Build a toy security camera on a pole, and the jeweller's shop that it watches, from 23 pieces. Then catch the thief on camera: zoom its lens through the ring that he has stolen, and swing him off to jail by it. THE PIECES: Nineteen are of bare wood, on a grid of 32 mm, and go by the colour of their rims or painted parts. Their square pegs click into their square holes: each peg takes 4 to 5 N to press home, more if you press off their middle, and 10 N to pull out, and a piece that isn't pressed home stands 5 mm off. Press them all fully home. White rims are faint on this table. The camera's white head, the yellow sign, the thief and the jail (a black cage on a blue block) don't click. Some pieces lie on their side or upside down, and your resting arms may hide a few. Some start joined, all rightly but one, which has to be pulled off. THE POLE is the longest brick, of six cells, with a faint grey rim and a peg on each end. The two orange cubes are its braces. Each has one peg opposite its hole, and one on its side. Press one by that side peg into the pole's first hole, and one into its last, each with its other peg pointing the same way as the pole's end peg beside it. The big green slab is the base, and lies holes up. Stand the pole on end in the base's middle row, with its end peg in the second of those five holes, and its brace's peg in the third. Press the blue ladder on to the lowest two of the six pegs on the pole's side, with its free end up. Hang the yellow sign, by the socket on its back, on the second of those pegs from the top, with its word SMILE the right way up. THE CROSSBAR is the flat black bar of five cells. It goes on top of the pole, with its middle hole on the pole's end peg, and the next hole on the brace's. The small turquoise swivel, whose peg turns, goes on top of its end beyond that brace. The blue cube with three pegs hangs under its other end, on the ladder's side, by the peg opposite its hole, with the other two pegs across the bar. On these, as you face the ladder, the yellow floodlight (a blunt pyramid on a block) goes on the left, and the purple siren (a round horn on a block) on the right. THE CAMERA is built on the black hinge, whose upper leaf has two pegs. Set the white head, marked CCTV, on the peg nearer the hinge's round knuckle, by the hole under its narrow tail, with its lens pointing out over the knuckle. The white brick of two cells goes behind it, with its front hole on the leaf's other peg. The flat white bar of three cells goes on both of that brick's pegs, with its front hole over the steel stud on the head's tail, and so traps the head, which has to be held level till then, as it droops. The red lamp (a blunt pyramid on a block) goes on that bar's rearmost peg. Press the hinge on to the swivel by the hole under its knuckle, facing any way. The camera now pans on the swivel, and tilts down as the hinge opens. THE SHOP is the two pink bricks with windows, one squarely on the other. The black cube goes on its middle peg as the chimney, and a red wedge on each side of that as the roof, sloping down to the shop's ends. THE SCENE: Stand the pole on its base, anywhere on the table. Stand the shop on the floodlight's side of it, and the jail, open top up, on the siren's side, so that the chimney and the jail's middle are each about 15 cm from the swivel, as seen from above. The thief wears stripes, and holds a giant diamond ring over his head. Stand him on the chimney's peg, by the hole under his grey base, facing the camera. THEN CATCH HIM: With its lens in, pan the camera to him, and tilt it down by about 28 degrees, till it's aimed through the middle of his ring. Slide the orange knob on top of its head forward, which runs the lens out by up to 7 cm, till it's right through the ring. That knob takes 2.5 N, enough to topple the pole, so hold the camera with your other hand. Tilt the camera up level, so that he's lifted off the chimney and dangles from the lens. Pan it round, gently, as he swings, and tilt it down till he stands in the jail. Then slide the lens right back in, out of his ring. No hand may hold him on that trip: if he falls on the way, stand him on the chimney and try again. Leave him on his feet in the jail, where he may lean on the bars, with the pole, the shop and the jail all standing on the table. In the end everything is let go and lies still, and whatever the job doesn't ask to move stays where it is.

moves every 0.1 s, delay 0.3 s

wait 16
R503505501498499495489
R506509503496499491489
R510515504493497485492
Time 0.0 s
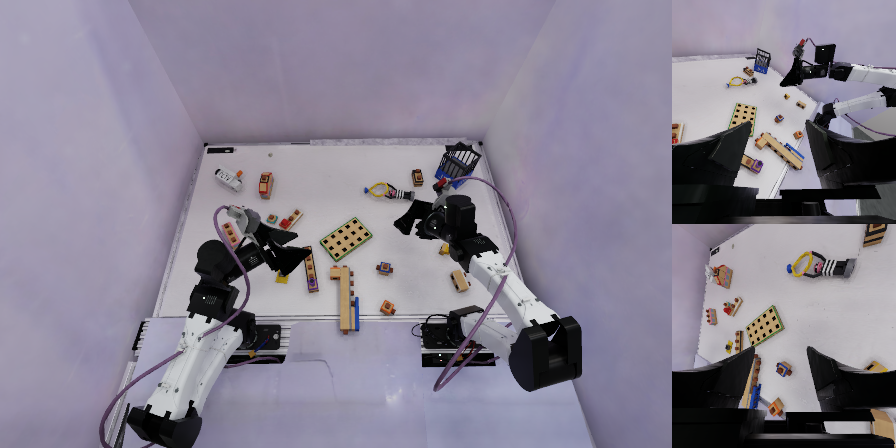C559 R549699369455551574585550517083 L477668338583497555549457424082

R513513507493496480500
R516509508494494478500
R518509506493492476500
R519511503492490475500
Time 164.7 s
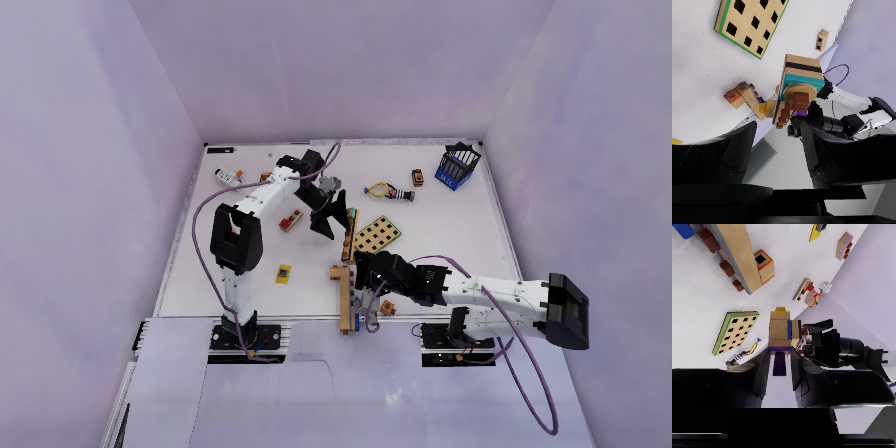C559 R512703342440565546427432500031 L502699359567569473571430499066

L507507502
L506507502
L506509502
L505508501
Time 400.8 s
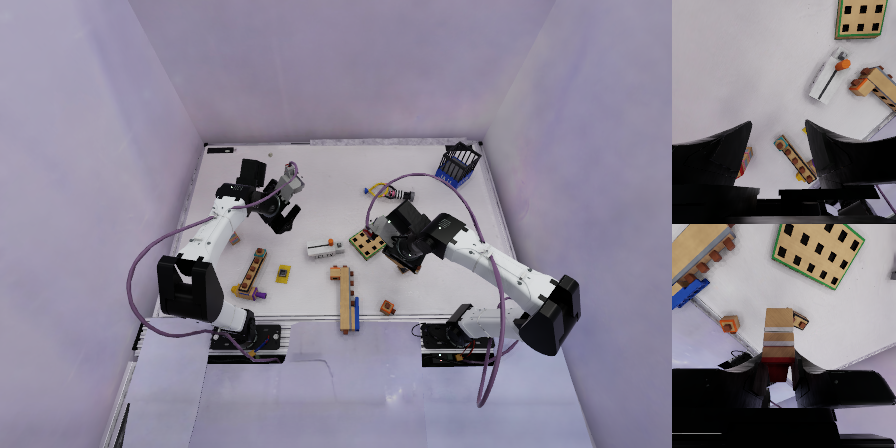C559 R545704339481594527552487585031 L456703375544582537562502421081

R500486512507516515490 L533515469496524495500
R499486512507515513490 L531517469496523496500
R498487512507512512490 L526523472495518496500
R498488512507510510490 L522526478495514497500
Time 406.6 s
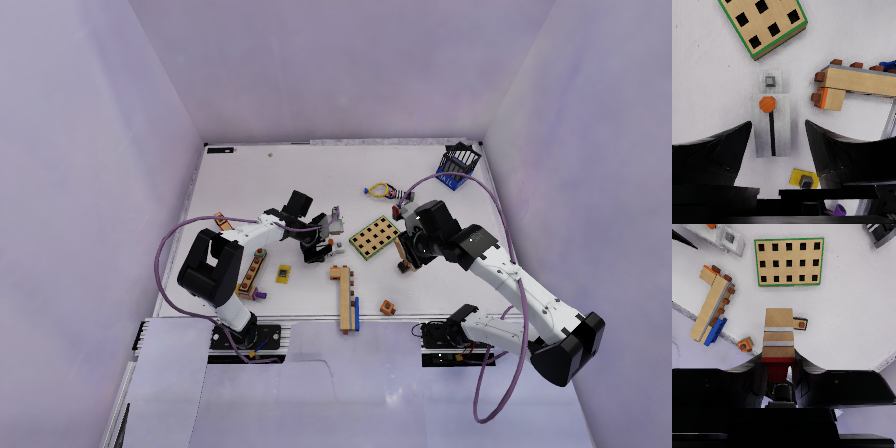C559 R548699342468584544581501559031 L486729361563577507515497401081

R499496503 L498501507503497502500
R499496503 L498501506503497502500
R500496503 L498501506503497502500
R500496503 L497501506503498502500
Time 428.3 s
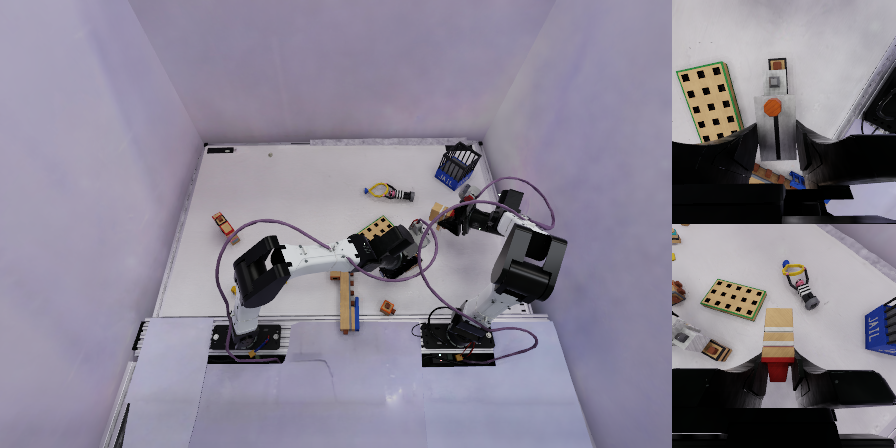C559 R580715382423535553557502582031 L542721342556577531547501412050

L501491502
L501490502
L501490503
L501490502
L501490502
L501491503
L501491503
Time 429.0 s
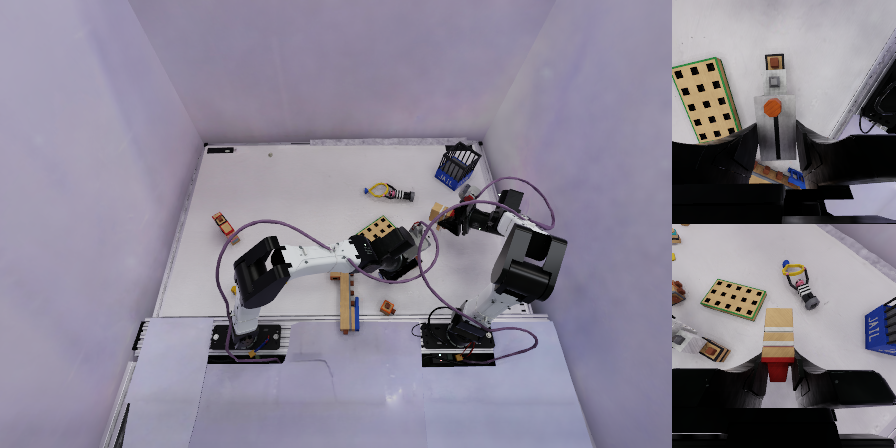C559 R580715382423535553557502582031 L542721341556578530546501411050

L501490502
L501491503
L501491503
L501491503
L502490503
L501491503
L502491503
L502491503
L502491503501500497490
L502491503501500497490
L502494503500500498490
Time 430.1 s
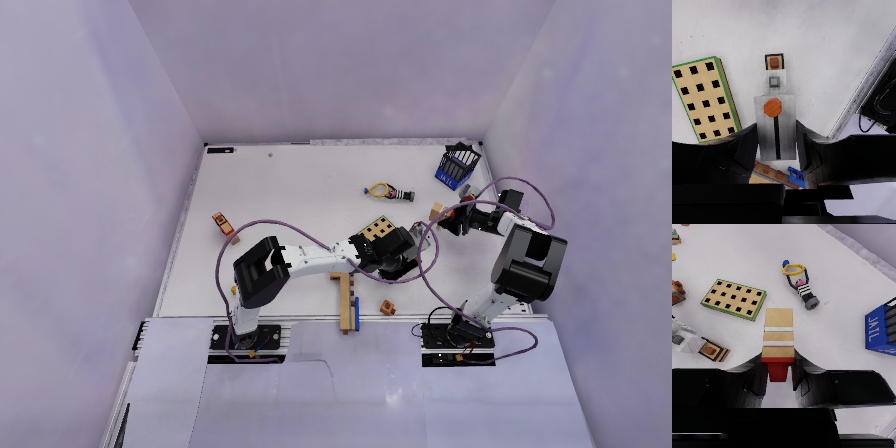C559 R580715382423535553557502582031 L542721341555578529546500411050

L502497503
L502499504
L502502503500500499490
L501505503500500500490
L501507503
L501507503
L501506503
L501507503
L501506503
L501507503
L501507503
L501506503
L501507503
L501506503
L501507503
L501507503
L501506503
L501506503
L501506503
L501507503
L501506503
L501506503
L501506503
L501506503
L501506503
L501506503
L502506502
L502506501
L502506501
L501506501
L501505501
L500505500
L497506509501497502490
L494507517503494503490
L486513513502495507490
L478518507500496510490
L481513497497499508490
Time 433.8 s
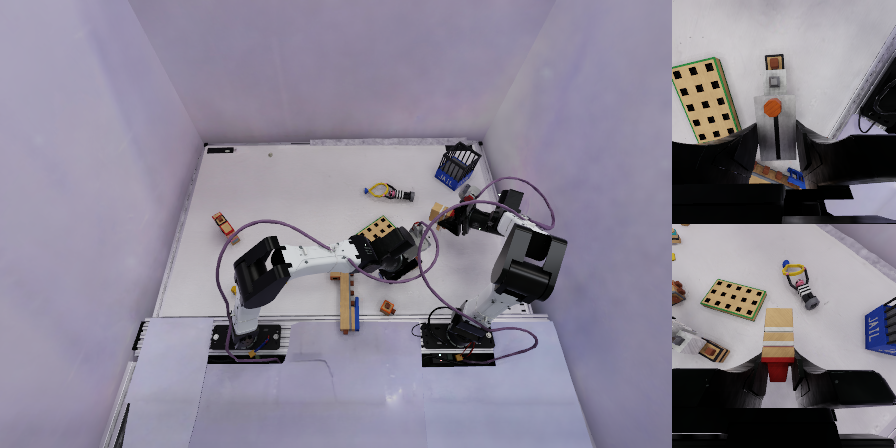C559 R580715382423535553557502582031 L542721341556578529546500411050

L483514487494501508490
L491511482494503505490
L499508478493505502490
L506501484495505499490
L513495489497505495490
L512493499500502495490
L509491512504498496490
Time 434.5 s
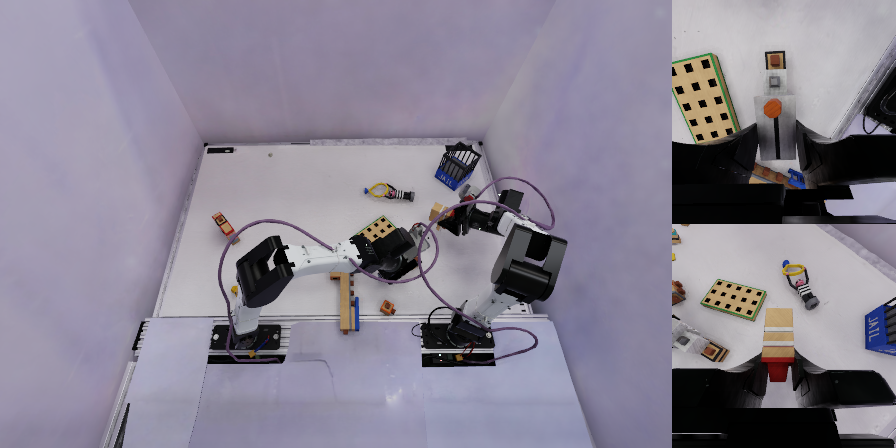C559 R580715382423535553557502582031 L542723341554579528546500411050

L507492514505497496490
L501495518506495499490
L496497518506494501490
L492498520506493502490
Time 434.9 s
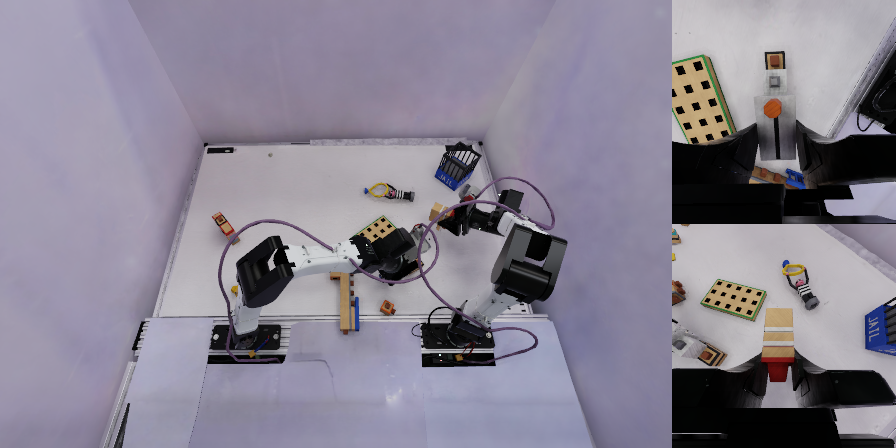C559 R580715382423535553557502582031 L543723340556579525544497410050

L492498520506493502490
L493499514504495502490
L494500510503496502490
L495501506501497502490
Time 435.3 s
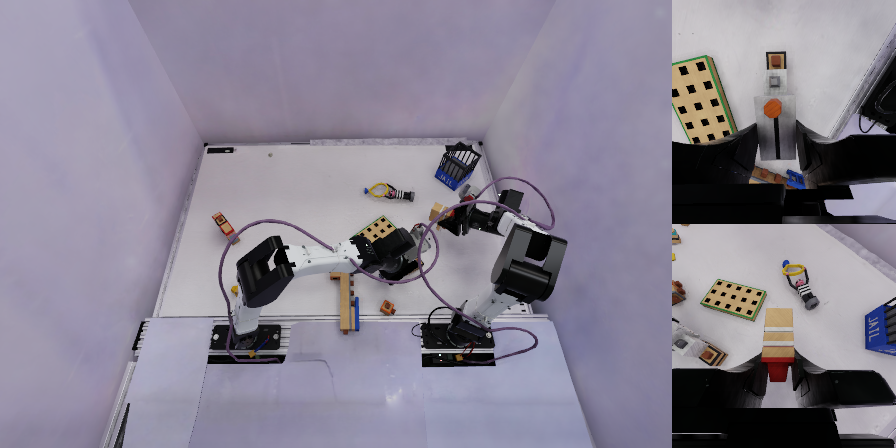C559 R580715382423535553557502582031 L543723340556579527545498411050

L495502503501498502490
L495503500500499502490
L496503498499500502490
L495503498
L495503499
L495503499
L495503499
L495503499
L495503499
L495503499
L495503499
L495503499
L495503499
L495503499
L496503499
L496503499
L496503499
L496503499
L496503499
L496503499
L496503499
L496503499
L496503499
L496503499
L496502498
L497502498
L497502498
L497502498
L497502499
L499502500498500502490
L500501501497500503490
L501500501497500503490
L501500502498500502490
L503501502
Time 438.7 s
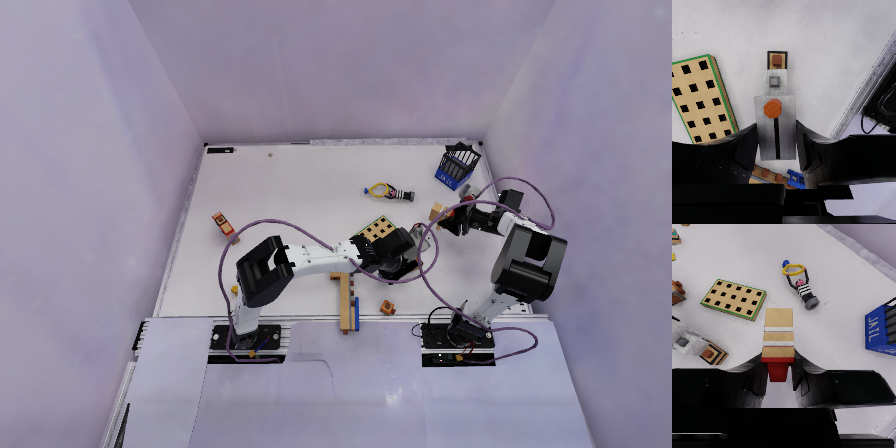C559 R580715382423535553557502582031 L542723341555579528546499411050

L505501503
L505501503
L505501503
L505501503
